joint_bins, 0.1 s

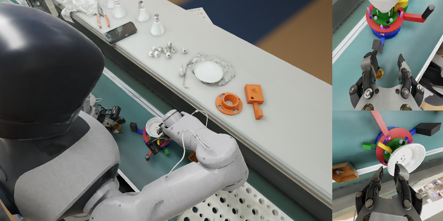R joints 28 -68 -49 -105 -94 -29 -10, 361 -47 152, 4 31 -95, 8 95 31, 30. L joints 166 69 -86 -123 -15 27 63, 247 161 110, 46 -64 -62, -82 -58 0, 51. Camera 64 -334 1065, 38 35 -85, 68 -74 0

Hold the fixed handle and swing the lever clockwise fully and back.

129 127 129 128 131 125 128 64 128 128 128 128 128 128 128 111
